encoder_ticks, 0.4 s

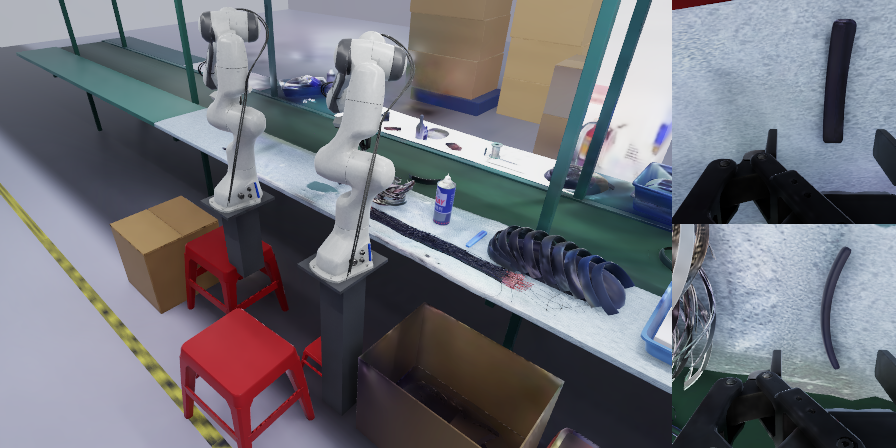R joints 16 18 26 -120 -12 136 36, 434 78 869, 0 0 -100, -21 98 0, 70. L joints 13 5 43 -138 -8 141 69, 271 717 872, 1 -1 -100, 14 99 -1, 71. Camera -917 -1127 1675, 60 59 -54, 70 -71 0
2233,2255,2339,681,1910,3593,2462,70,2201,2105,2539,476,1962,3651,2836,71

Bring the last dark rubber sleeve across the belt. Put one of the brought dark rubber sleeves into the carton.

2288,2368,2291,675,1829,3704,2537,62,2301,2310,2437,522,1733,3756,3032,62
